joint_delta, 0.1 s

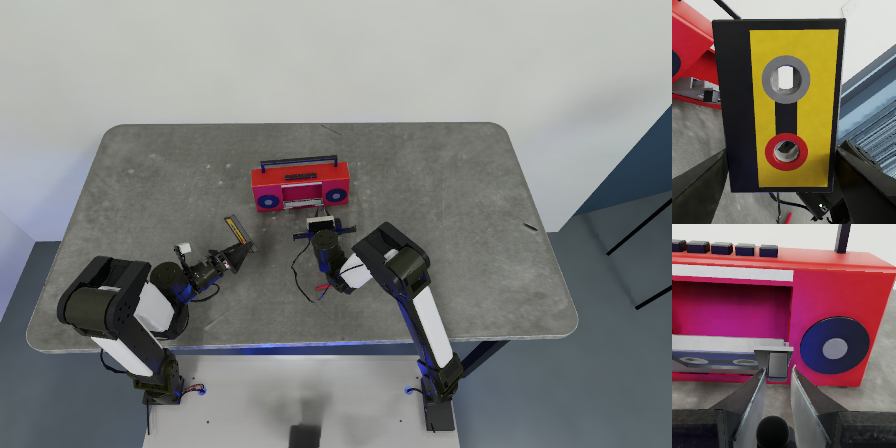R joints 42 126 53 63 34 5, 448 -33 67, 97 12 -19, 13 -99 2, 14. L joints -9 92 5 88 38 -50, 291 147 151, 69 -72 -1, -46 -44 77, 64. Camera -199 -42 981, 56 -3 -83, -1 -100 3

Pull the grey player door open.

R522444441482508473512 L500500500500500500459
